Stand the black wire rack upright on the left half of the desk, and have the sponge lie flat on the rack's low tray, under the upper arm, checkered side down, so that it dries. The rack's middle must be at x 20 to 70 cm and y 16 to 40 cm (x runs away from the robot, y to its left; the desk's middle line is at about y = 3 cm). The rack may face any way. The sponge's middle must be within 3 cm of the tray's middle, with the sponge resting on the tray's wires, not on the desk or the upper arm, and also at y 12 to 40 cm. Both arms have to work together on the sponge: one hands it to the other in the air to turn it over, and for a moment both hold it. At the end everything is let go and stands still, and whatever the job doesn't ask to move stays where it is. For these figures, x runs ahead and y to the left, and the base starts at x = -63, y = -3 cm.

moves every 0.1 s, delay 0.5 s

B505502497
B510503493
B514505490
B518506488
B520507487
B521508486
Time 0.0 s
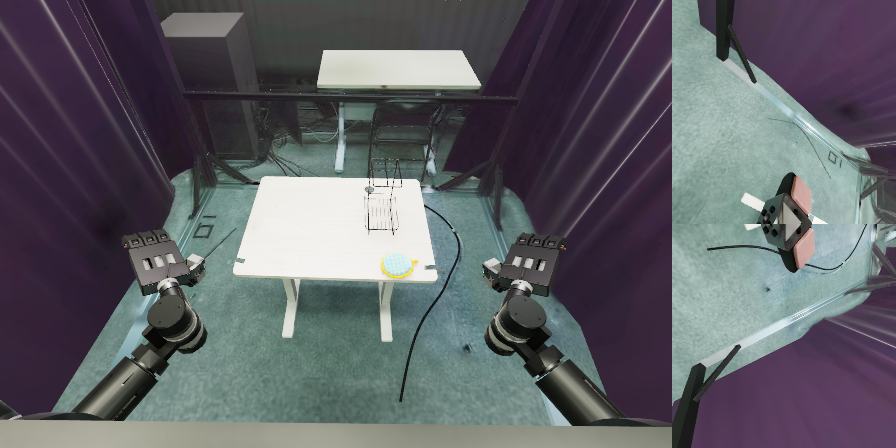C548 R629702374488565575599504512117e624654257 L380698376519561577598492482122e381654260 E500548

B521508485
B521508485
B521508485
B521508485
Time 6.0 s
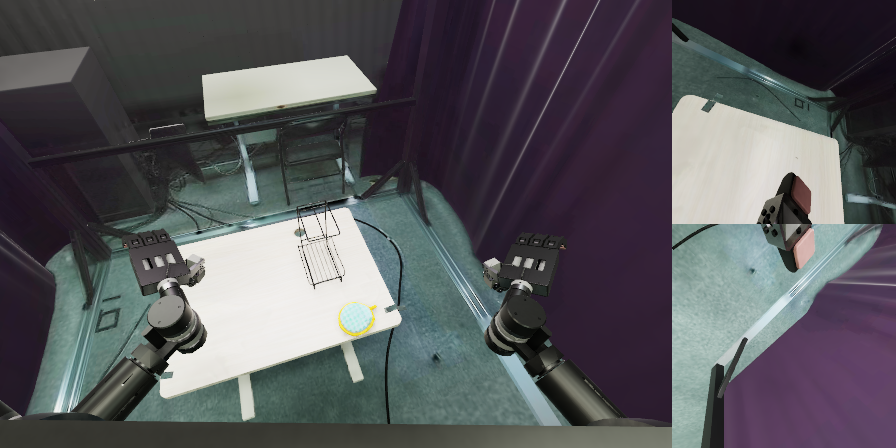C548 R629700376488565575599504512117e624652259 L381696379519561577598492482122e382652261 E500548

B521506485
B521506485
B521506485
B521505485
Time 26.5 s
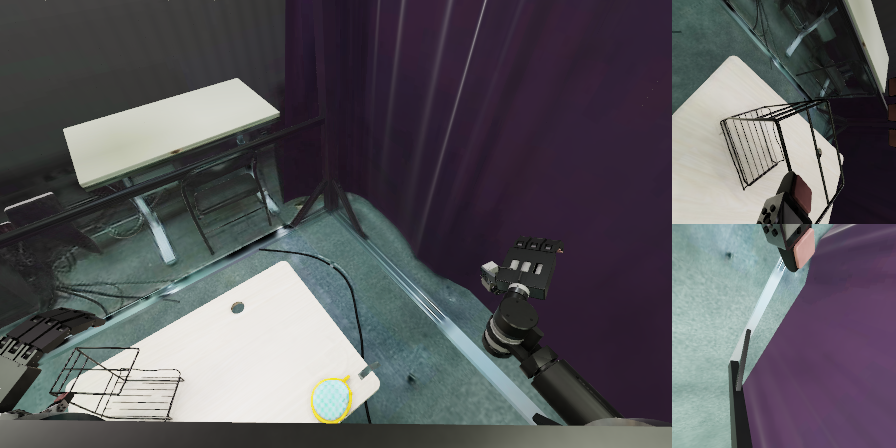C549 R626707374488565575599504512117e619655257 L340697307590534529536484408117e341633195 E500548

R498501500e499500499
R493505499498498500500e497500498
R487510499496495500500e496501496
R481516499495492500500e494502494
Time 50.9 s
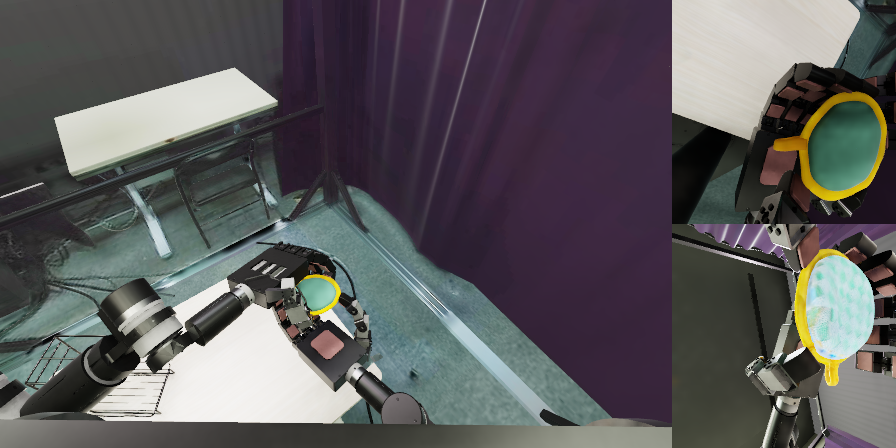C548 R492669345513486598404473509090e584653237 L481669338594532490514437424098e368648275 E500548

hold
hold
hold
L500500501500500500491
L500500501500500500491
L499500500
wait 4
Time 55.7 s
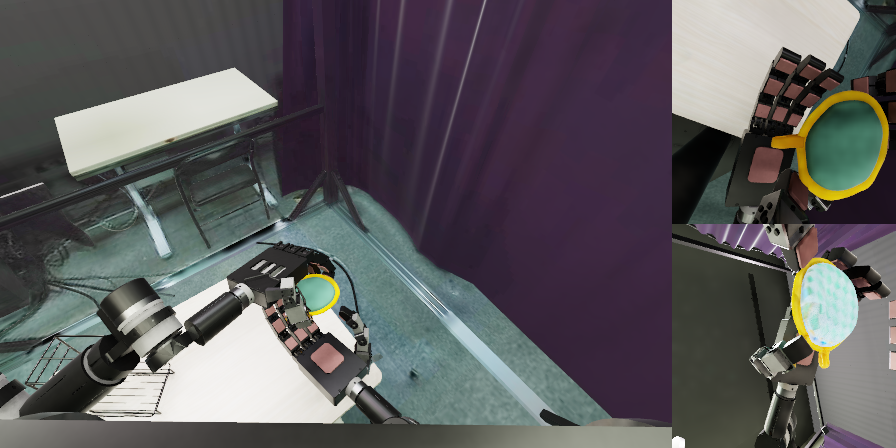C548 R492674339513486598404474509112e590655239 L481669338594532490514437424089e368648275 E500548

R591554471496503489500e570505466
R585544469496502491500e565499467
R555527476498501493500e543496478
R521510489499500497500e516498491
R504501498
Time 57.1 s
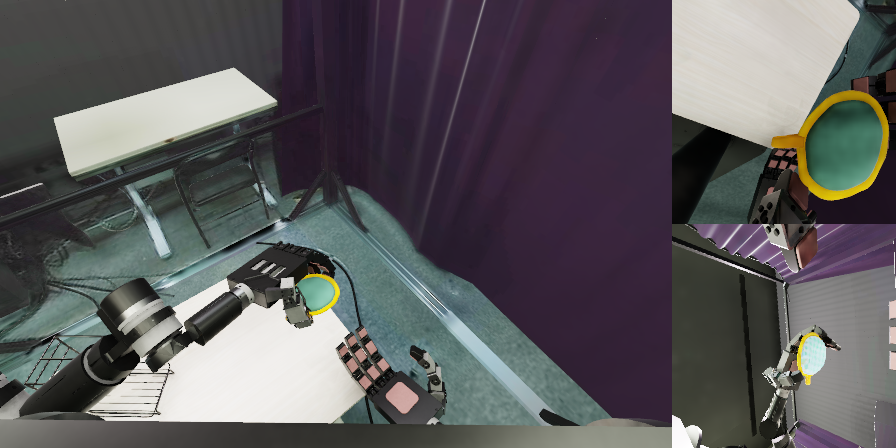C548 R534699324516490598402491515112e621657223 L481669339594533491515437424089e368648274 E500548

L476527510499489502500e499506483
L472531509499488502500e497506479
L467534507499487502500e497506477
L464535505500487503500e497506475
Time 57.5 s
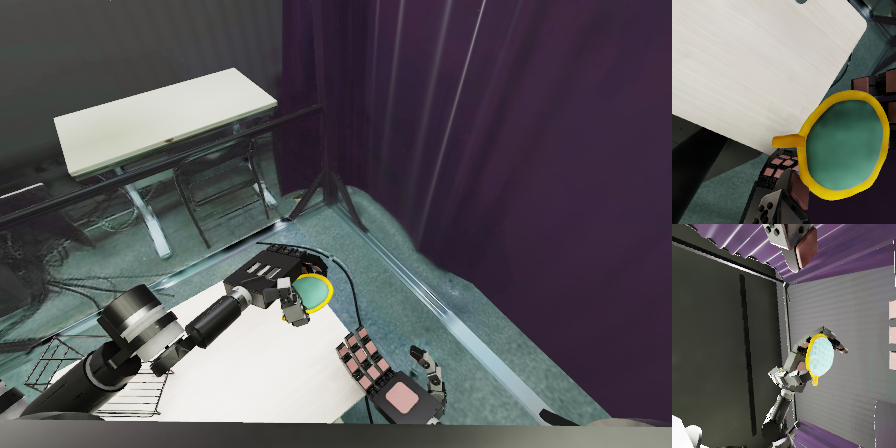C548 R534699324516490598402491515112e621657223 L476675342594534500523436427089e368649270 E500548

L460537503501487504500e497505474
L458536500501487504500e497505473
L455535497502488505500e498504471
L454534493503489506500e497503470
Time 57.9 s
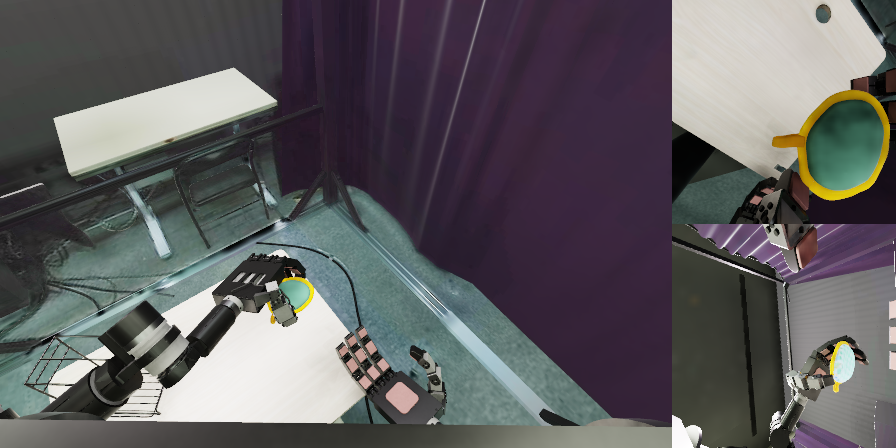C548 R534699324516490598402491515112e621657223 L463688347592536517538435434089e367652262 E500548

L454532489503489506500e497502470
L456528485504491506500e498501469
L458526482505493507500e497500468
L460523479505494507500e497498468
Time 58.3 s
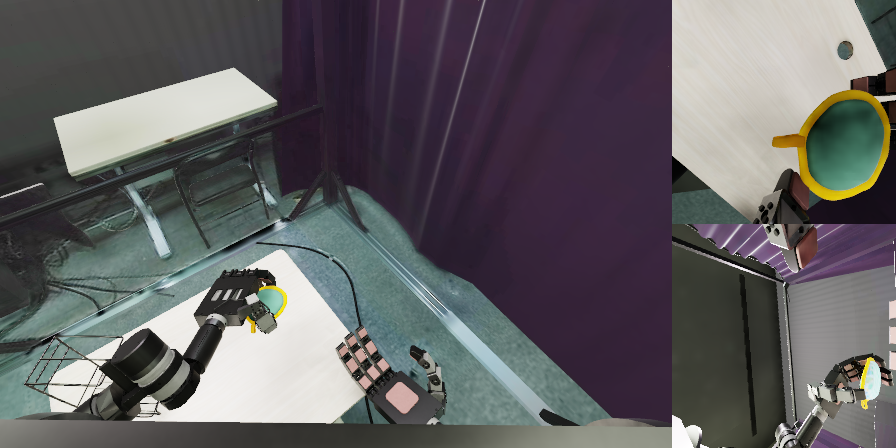C548 R534699324516490598402491515112e621657223 L445704348584540536554440441089e366654250 E500548

L463519477505496507500e497497468
L468516475505498507500e497496469
L473513473505500506500e497495470
L477510472505502506500e497494470
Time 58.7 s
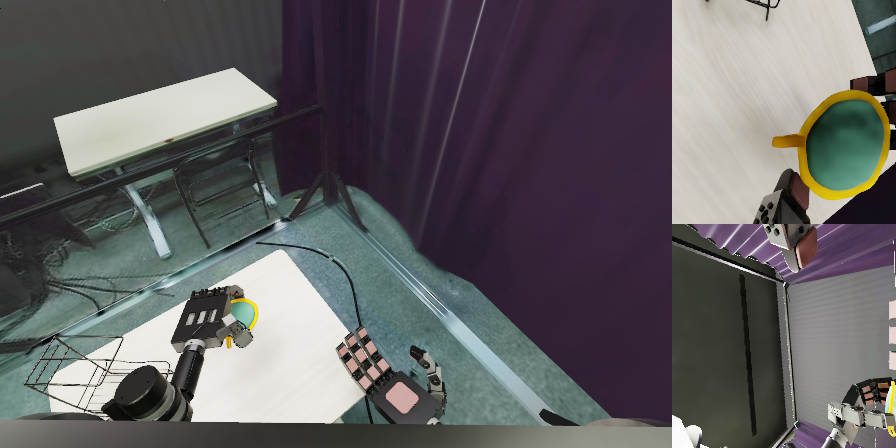C548 R534699324516490598402491515112e621657223 L425716343574544551567450446089e364655236 E500548

L482508472505503506500e497493472
L487507471504504505500e497493474
L491506471503506505500e497492475
L495505472503506505500e498492477
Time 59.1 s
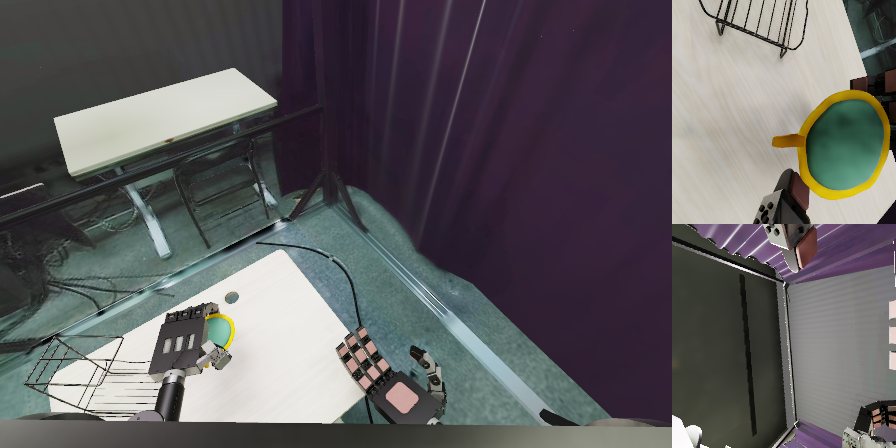C548 R534699324516490598402491515112e621657223 L411723333568545558573461445089e363653223 E500548

L498505473502506504500e499493480
L500504475501506502500e498493482
L501503478501506502500e498493485
L502503481501505502500e499494488
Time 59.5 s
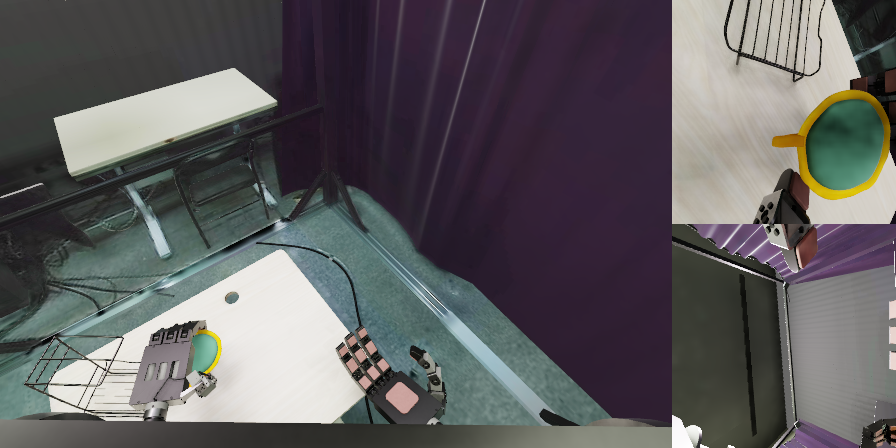C548 R534699324516490598402491515112e621657223 L405725321568546557572471437089e362650212 E500548

L502502484500504502500e499495490
L502501488500503501500e499496492
L501500494e500498496
L501500498e500499499
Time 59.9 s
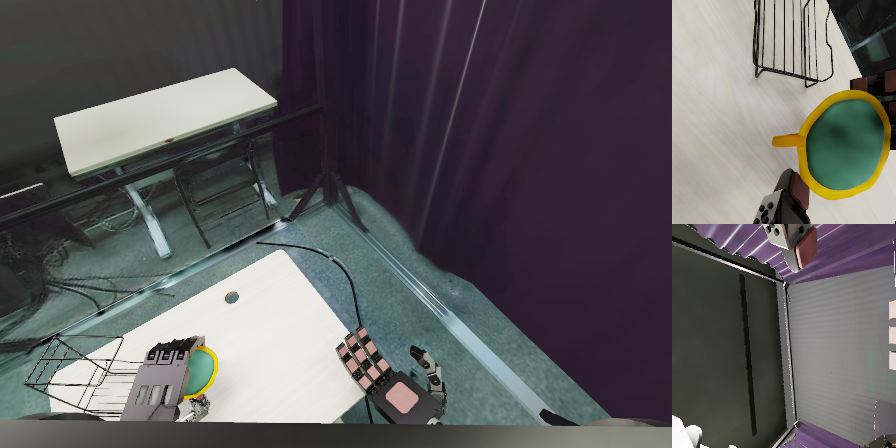C548 R534699324516490598402491515112e621657223 L404727311572547552567476430089e361647204 E500548

L500500499
hold
hold
hold
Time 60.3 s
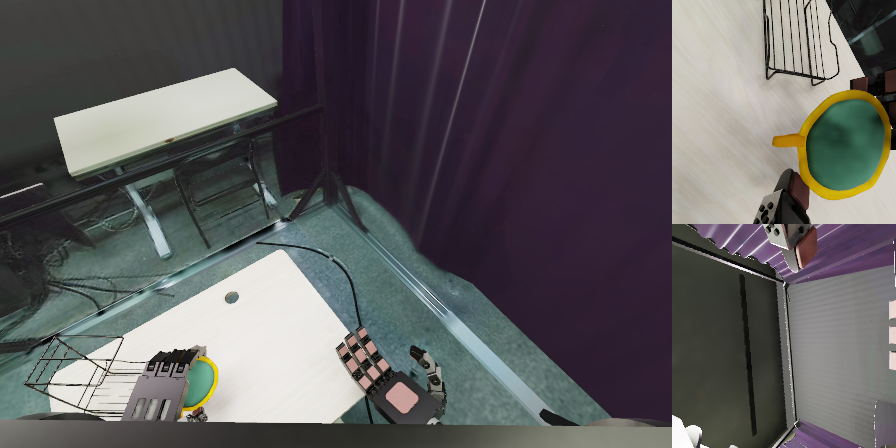C548 R534699324516490598402491515112e621657223 L405728306573548549564477427089e361646201 E500548

L487503500499501500500e491497501
L453509499498501499500e470490504
L416510499497500499500e450481507
L397504501496499500500e442474508
L403496502497499500500e449472507
L435493501498499500500e467480505
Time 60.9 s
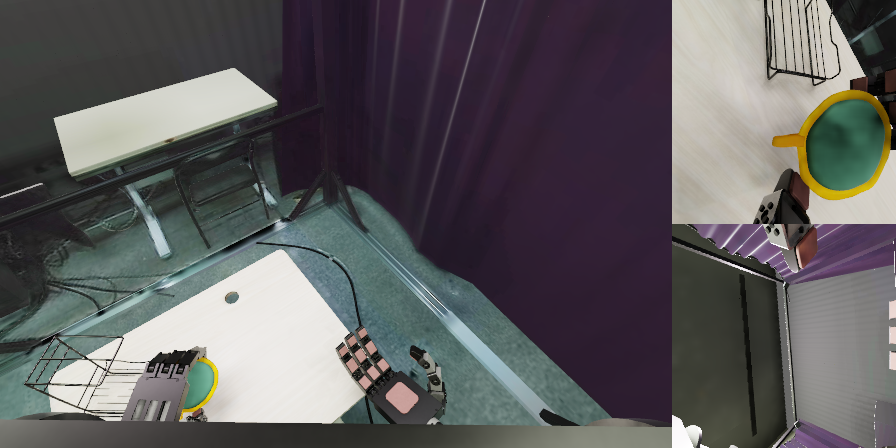C548 R534699324516490598402491515112e621657223 L403728305574548548563476426089e356644201 E500548

L474497501e488491502
L496499501
hold
hold
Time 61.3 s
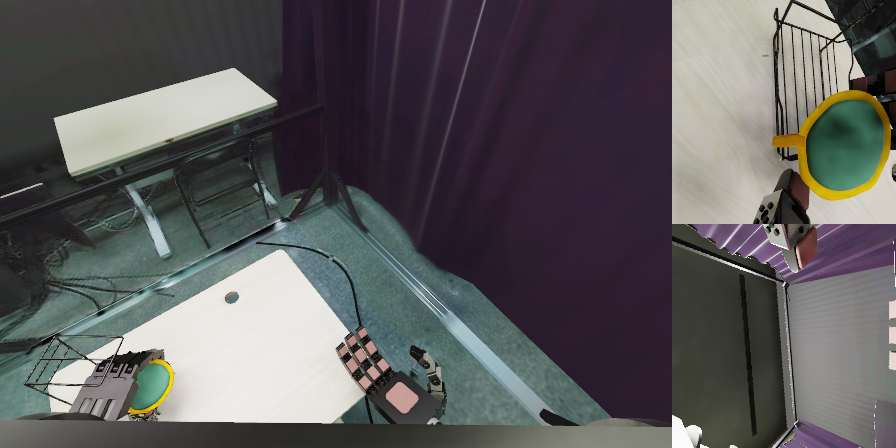C548 R534699324516490598402491515112e621657223 L364730306575547546563470429089e340637204 E500548

hold
L499505500
L498510500
L499508500
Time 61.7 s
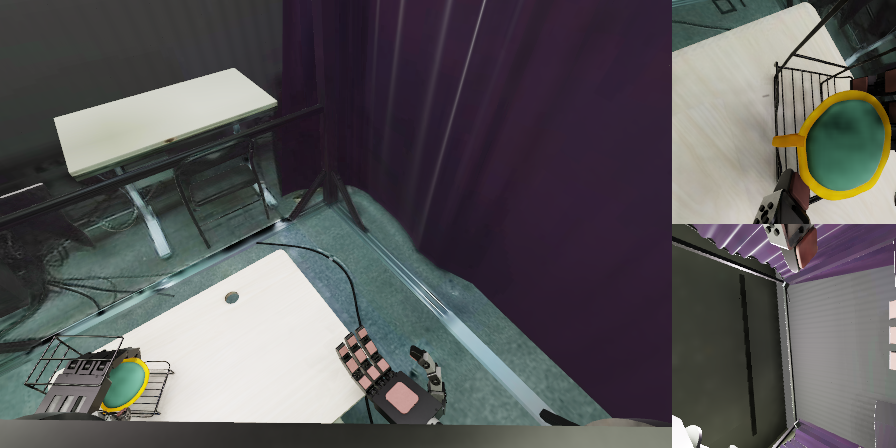C548 R534699324516490598402491515112e621657223 L357729306574548546564470429089e334634205 E500548

L499507500
L499508501
L499508501
L499505500
L500500500
L500500500
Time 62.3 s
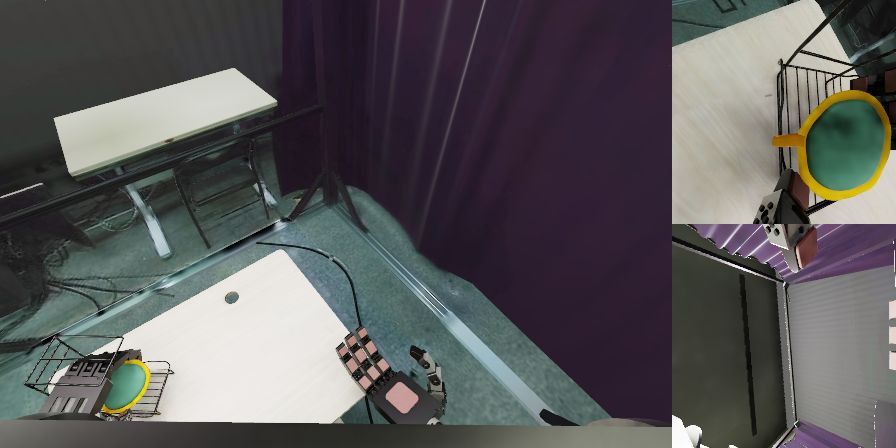C548 R534699324516490598402491515112e621657223 L357733306575548546564469429089e335635206 E500548

hold
hold
hold
L500496502500500499526
